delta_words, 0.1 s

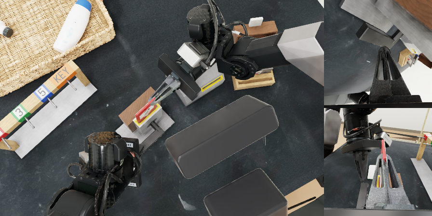R -16 612 148, -72 -10 -69, -69 0 72, 4. L -49 713 58, 30 82 48, -4 -50 87, 0. Camera 817, 0 98 21, 100 0 0

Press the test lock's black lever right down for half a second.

R down 18 away 1 tipright 1 close 4 L away 1 tipaway 0
